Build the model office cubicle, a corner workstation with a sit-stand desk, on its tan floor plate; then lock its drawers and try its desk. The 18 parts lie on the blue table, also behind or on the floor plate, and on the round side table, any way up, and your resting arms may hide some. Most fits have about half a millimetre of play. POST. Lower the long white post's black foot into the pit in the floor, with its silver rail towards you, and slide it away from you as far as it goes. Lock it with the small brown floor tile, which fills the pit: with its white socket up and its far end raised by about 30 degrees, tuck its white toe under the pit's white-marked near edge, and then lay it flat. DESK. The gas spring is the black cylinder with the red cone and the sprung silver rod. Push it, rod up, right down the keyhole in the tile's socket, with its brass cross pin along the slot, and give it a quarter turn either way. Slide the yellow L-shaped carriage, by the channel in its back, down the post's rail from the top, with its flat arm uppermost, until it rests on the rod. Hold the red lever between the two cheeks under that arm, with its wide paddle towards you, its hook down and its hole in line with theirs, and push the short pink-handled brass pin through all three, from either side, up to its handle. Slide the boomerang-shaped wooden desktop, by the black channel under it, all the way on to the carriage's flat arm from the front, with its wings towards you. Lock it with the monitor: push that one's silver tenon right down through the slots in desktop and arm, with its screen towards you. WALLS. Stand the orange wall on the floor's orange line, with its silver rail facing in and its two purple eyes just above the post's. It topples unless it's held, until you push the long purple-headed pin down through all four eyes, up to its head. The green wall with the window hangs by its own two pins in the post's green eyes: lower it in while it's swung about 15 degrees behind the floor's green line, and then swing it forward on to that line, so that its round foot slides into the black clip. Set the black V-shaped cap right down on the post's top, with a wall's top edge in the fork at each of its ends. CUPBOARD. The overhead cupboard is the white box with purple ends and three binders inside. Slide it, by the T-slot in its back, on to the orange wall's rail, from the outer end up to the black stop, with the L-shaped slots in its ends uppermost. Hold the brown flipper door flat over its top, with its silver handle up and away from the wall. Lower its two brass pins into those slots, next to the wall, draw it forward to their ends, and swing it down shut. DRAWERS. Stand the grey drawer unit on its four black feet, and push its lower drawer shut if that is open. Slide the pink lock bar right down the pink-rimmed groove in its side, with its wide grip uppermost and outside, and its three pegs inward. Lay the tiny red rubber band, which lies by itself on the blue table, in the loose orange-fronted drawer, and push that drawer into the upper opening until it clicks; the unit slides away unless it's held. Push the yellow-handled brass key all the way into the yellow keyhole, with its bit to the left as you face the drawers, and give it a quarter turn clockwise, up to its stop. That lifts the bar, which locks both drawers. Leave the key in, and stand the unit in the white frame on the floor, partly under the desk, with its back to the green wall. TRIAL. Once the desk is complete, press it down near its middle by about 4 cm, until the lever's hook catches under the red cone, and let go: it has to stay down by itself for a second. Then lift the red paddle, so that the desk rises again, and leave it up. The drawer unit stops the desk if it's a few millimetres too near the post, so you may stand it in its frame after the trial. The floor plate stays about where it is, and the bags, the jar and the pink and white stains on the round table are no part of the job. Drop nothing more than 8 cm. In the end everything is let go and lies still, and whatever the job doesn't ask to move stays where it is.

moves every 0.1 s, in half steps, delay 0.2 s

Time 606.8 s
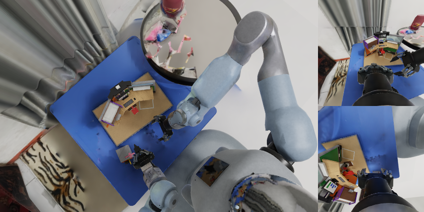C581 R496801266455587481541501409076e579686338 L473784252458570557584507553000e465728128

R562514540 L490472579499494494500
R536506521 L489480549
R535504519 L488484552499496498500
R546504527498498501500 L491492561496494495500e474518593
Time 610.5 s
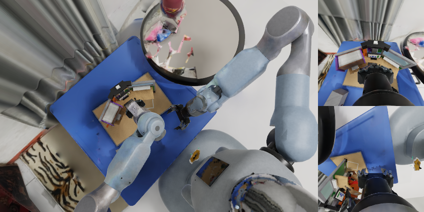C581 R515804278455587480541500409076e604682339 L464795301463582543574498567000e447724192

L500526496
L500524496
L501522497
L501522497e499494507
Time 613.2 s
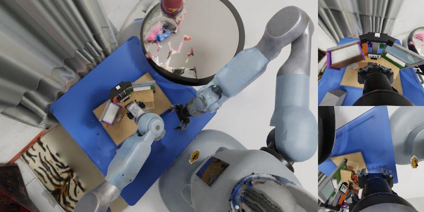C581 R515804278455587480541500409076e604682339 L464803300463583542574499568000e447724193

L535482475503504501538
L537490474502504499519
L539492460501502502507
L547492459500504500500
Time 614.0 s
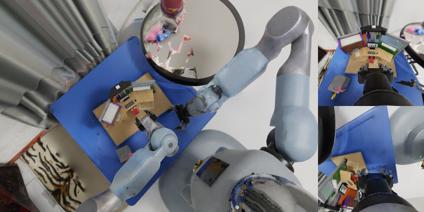C581 R515804278455587480541500409076e604682339 L478800286464583543577499564045e446724187

L494504505
L479502521503502501500
L470502520
L473498517e490480507
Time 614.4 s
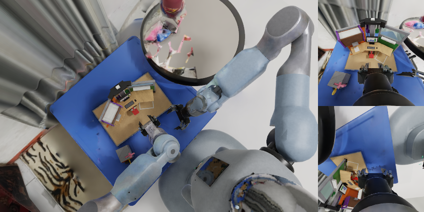C581 R515804278455587480541500409076e604682339 L481804282467583544579499561045e446724185

L479496516501502502500e491480509
L481496515
L484496514
L486496513
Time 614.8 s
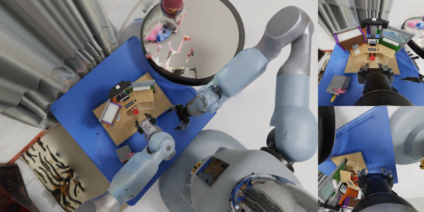C581 R515804278455587480541500409076e604682339 L477805285467583544579500561045e445722186

L486496513
L486496513
L490494511
L493490510e495488504
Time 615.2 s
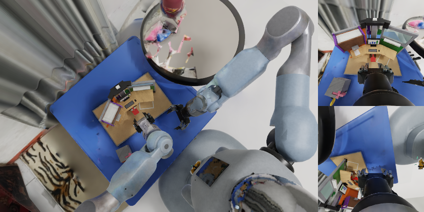C581 R515804278455587480541500409076e604682339 L475807286467583544580500560045e444722186

L497490508e495488504
L497490508
L499490507
L499490507
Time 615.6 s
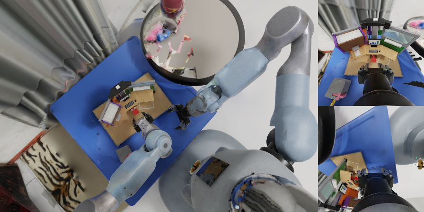C581 R515804278455587480541500409076e604682339 L474807286466583544580500561045e444721186

L499490507
L499490507
L499490507
L499490507
L499492507
L498494505
L499496503
hold
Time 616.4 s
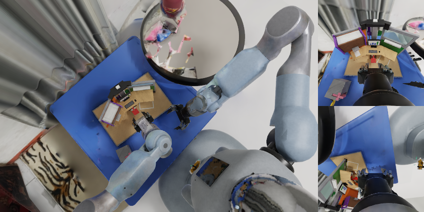C581 R515804278455587480541500409076e604682339 L474806287466583544580500561045e444720187

hold
L493506510493502494500
L490512518488502492500
L481506522491500495500
L487508515
L489512509
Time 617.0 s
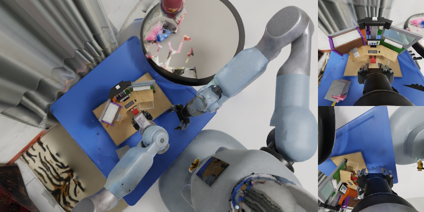C581 R515804278455587480541500409076e604682339 L473807288470587540580500560045e444720188

L494514507
L495514504
L496512502
L497512503
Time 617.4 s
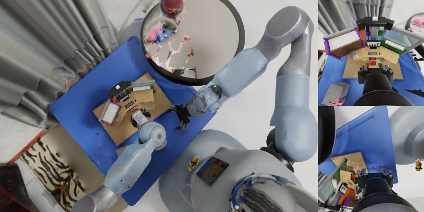C581 R515804278455587480541500409076e604682339 L472809291471587540580500560045e444720190

L497514503
L498510501500500500494
L499506498500500500494
L500502500500500500488
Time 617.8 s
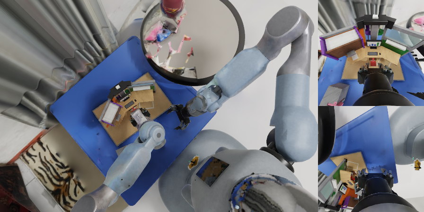C581 R515804278455587480541500409076e604682339 L471811291471587540580500560045e444720190

L500502500500500500488
L499502498500500500488
L499502498500500500488
L500502500500500500488
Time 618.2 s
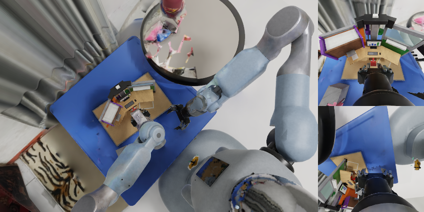C581 R515804278455587480541500409076e604682339 L471811291471587540580500560032e444720190

L500502500500500500488
L499502498500500500494
L499502498500500500494
L500502500500500500494
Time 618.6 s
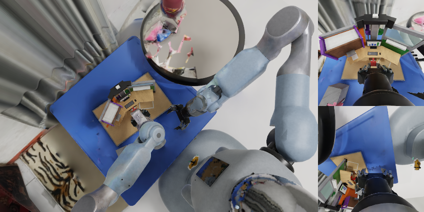C581 R515804278455587480541500409076e604682339 L471811291471587540580500560027e444720190

L499502498500500500504
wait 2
L500496500
L500490500
L500484500
L500482500
L501480502
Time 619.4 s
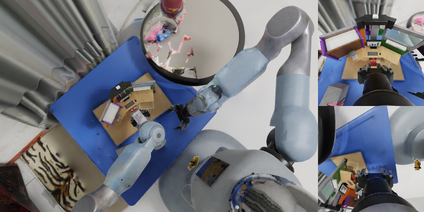C581 R515804278455587480541500409076e604682339 L471811291471587540580500560028e444720190

L501480502
L499486503
L499492503
hold
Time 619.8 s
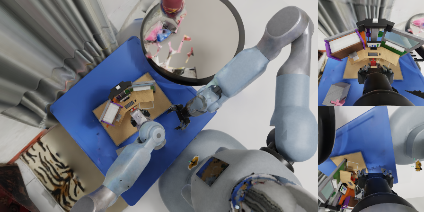C581 R515804278455587480541500409076e604682339 L471808291471587540580500560028e444719190

hold
hold
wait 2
L500500500498500501519
L500500500498500501519
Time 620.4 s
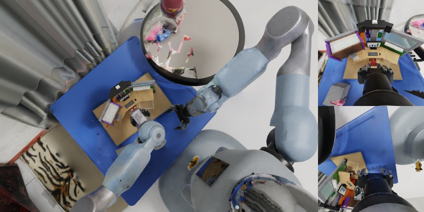C581 R515804278455587480541500409076e604682339 L471807291471587540580500559028e444719190

L501500502500500500515
L501500502502500499505
hold
hold
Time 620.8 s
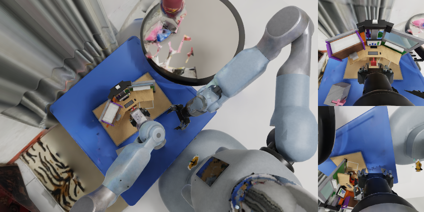C581 R515804278455587480541500409076e604682339 L471807291471587539580500560045e444719190

hold
hold
hold
hold
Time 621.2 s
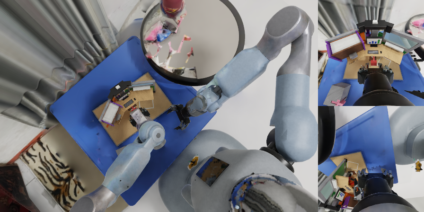C581 R515804278455587480541500409076e604682339 L471807291471587540580500560046e443719190

hold
hold
R517500518 L508476490
R535500537 L516450477
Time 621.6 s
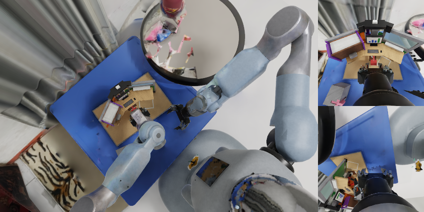C581 R515804278455587480541500409076e605682339 L471807291471587540580500560046e443718190

R541502547 L520432477503502503500
R539500546 L519428480506504504500
R523500531 L514456487
R506500513e520504495 L497474470509504505532
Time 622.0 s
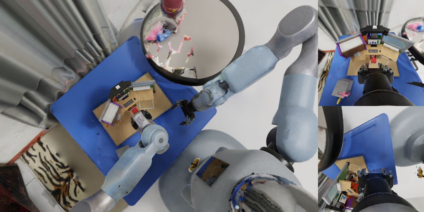C581 R521804284456587479542500409076e612680338 L473799288470587540580500560046e442716188

R497500503e508506498 L486480445515506509532
L490486434512506508523
L495498432509506505507
L492504431509506505500
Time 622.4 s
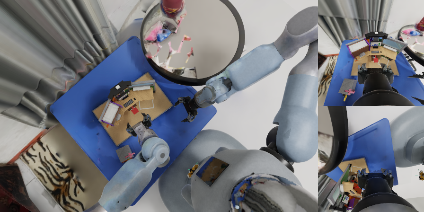C581 R523803287455587480542500409076e618679336 L472791282467581548582499557072e440713178

L490512425506504504500
L495516427506504504500
L494518426508504503500
L497522427505504502500
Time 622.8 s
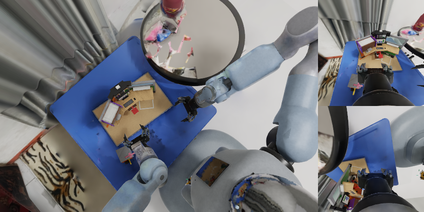C581 R523803288455587480541500409076e618679336 L469791268465575556584499554078e441709158

L497526427504504505500
L500528428506504504500
L501532425505502502500e532484426
L502534428506502504500e532486435
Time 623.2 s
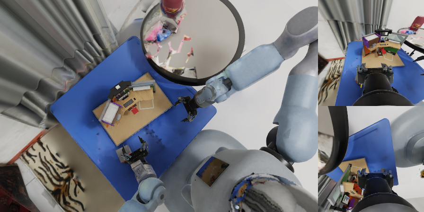C581 R523804288455587480541500409076e618679336 L468794255465570563586498550078e445704142

L502538427507504506500
L502542428506504504500
L499550430507502506500
L500554438508504507500
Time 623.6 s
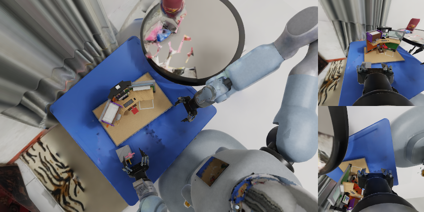C581 R523804288455587480541500409076e618679336 L468798242465563569588498547078e450701130

L499556441505504506500
L497540460
L492534477503502503500
L489530490506504504500
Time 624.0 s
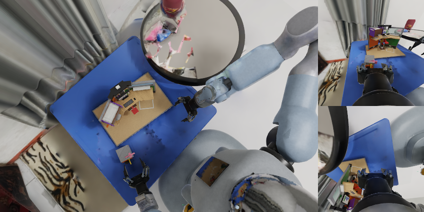C581 R523804288455587480541500409076e618679336 L468807231464557574589498545078e452702127

L484536485504504505500e507518497
L489528490e509518496
L490524492502500504500
L492516497
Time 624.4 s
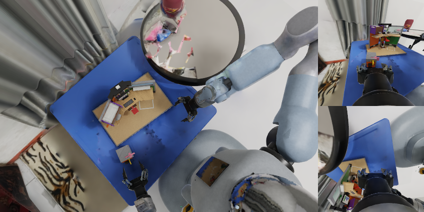C581 R523804288455587480541500409076e618679336 L466812229464553577590499543078e453704127

L491516495501500502500
L491514495503502501500
L494514496
L493514494501500502500
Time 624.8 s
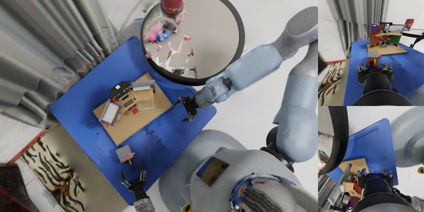C581 R523804288455587480541500409076e618679336 L465815228464551578590499543078e453706127

L497510497e509512491
L499508498e511508491
L498504496
L497502497
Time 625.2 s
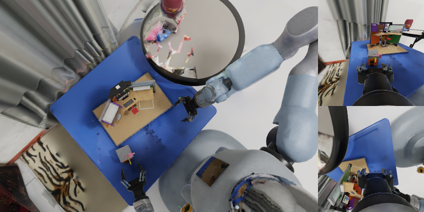C581 R523804288455587480541500409076e618679336 L464817228464550579591499542078e454708127

L497502497
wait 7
L495512513
L493520523501496502500
L496516524
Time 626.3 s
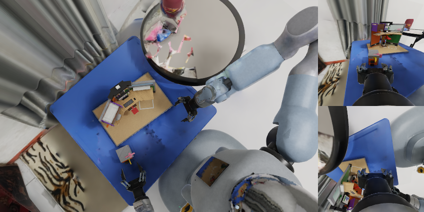C581 R523804288455587480541500409076e618679336 L464817228464550579591499542078e455708127

L498512519
L493512514
L495508518e509512496
L494506516e510512493
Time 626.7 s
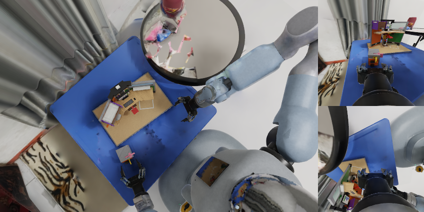C581 R523804288455587480541500409076e618679336 L462820231462550578590500544078e454712130

L494506511
L499506507
L500504509
L498506510
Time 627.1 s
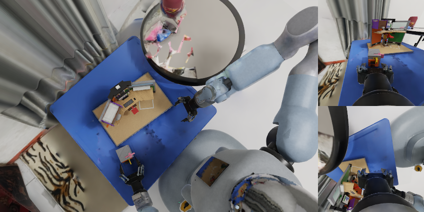C581 R523804288455587480541500409076e618679336 L461822234462550578590500544078e455715130

L497506512
L498502510500500500460
L501498506500500500460e507504492
L502498504500500500460e507502492
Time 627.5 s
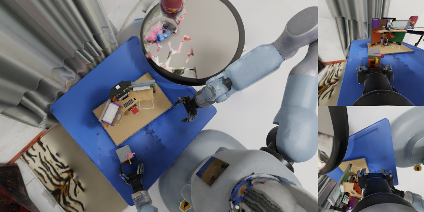C581 R523804288455587480541500409076e618679336 L460823235462550578590500544078e455716130

L503498501502500499460
L503498501502500499460
L503498501500500500460
hold
